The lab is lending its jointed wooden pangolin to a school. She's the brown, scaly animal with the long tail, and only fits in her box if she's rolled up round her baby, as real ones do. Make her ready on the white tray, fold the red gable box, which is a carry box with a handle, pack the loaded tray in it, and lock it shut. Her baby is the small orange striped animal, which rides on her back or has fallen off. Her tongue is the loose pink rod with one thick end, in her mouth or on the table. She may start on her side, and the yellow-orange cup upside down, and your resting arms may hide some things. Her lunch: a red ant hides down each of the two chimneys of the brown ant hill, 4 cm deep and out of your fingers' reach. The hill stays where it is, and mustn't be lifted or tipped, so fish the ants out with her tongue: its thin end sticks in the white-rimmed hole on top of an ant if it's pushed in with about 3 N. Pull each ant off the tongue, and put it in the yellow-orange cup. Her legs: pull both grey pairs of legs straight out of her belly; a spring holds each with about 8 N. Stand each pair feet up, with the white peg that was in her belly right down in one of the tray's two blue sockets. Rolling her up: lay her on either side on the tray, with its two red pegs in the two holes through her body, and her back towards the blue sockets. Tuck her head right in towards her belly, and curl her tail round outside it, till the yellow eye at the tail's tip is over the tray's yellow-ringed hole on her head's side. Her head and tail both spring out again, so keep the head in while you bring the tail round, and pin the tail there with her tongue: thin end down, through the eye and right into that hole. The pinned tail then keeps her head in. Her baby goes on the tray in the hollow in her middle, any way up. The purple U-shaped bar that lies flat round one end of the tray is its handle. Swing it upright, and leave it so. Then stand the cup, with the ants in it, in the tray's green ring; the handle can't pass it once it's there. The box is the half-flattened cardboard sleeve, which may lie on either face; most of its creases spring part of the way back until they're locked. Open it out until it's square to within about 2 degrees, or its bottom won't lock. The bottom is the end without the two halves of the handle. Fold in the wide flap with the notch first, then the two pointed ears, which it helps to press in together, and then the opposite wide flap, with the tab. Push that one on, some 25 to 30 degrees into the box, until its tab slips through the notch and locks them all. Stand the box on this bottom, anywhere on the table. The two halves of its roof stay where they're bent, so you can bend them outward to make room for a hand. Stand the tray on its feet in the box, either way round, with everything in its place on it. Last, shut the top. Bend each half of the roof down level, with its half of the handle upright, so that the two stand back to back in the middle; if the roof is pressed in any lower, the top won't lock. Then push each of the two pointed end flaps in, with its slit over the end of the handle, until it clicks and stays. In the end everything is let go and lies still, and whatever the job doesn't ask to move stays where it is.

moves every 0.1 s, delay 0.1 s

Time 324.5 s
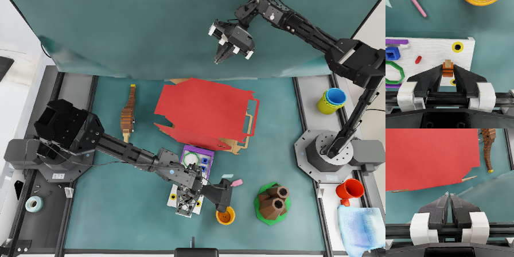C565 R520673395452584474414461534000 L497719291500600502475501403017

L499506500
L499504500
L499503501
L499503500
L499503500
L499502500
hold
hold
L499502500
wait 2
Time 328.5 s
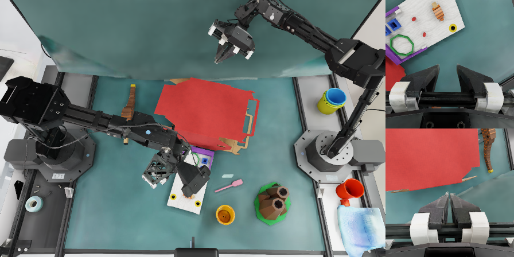C565 R520673395452584474414461534000 L479695305487599491431485429031

L472480523489518500500
L471482523489517499500
L471484525488517499500
L471486527487516499500
L471490530485515499500
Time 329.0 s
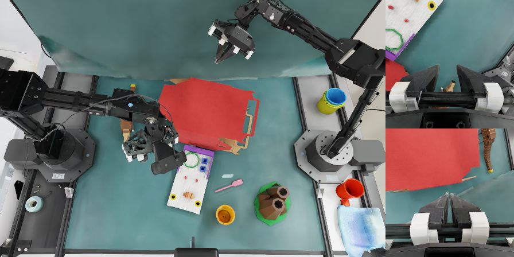C565 R520673395452584474414461534000 L467687315483597480413476456031

L471492531485514499500
L481495521489508499500
L482498521488506499508
L480500525485508498508
L483501523487506499505
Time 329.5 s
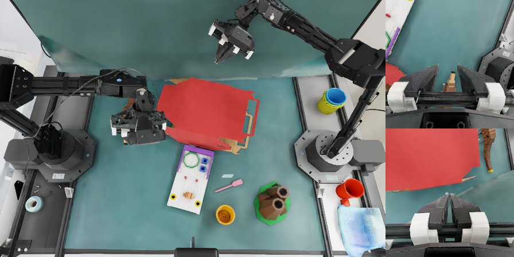C565 R520673395452584474414461534000 L457685326480592466406472479036

L484502527487503498506
L482505527484504497505
L485504524486502497500
L485506526484500496505
L483508527481502495505
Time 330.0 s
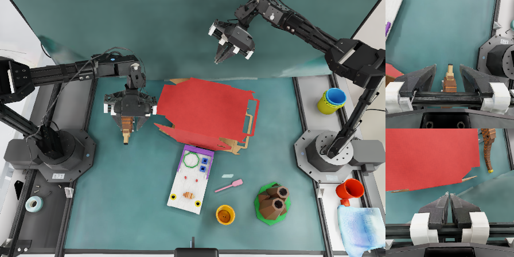C565 R520673395452584474414461534000 L450686338483585451404475491043

L487507521485501497500
L487507522485499495505
L486507523483500492500
L484508529481498489506
L483508531481496487500
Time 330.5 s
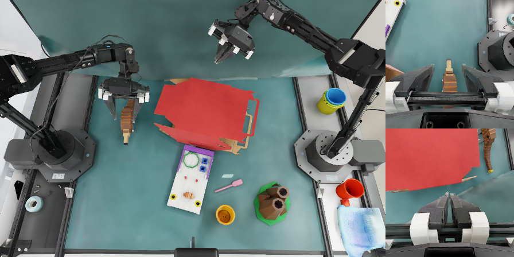C565 R520673395452584474414461534000 L444689349490574434401485499051

L486511526481497487505
L488513522482498488500
L492518516487499493500
L495519511492499497500
L497519507496499500500
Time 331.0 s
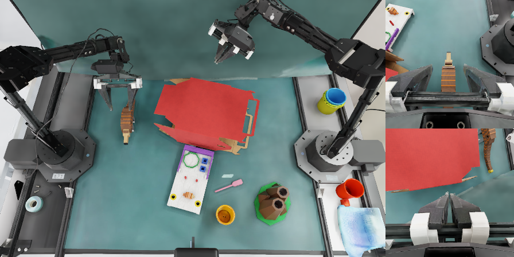C565 R520673395452584474414461534000 L439695359503560420400502498056

L498512504497500500500
L498511502
L498510502497499501500
L498511502497499501500
L498510502497499500500
